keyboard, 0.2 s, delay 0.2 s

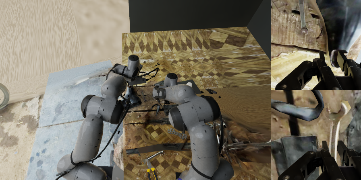R 232 1196 673, 0 100 -1, 2 1 100, 26. L -33 1124 804, -1 100 6, -98 0 -22, 33. Camera 1214, -2 83 55, 100 2 0

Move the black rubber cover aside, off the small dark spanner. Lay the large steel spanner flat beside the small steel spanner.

R> f1
